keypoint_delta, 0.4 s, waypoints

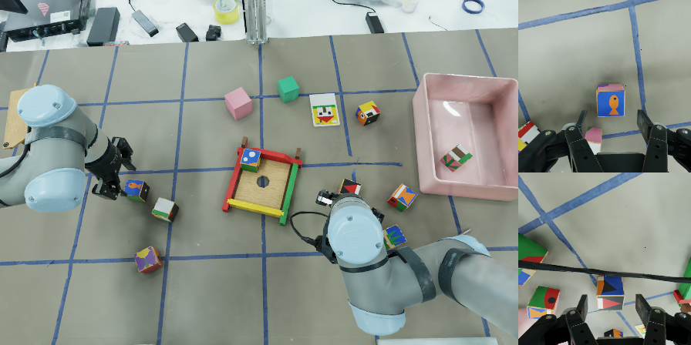R 179 728 247, 19 87 46, -92 0 39, 65. L -355 712 303, 0 100 0, 15 0 99, 65. Camera 801, -4 91 41, 100 4 0

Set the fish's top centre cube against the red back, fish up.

R508543520504500498496500502 L499499500500501496502501505
